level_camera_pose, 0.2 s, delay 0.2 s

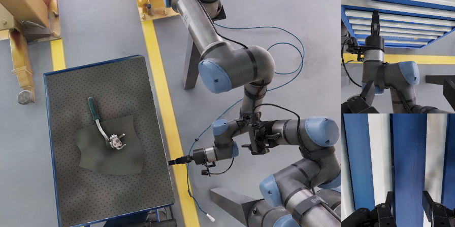R 5 1168 32, -96 20 -21, -19 -98 -4, 42. L 258 856 130, -43 90 11, -21 -22 95, 88. Camera 995, 0 97 23, 100 0 0
R501792258404520479481402496042 L564714282457590511479478595088

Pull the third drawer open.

R502798258404520479481402496042 L564719282457590511479478595088
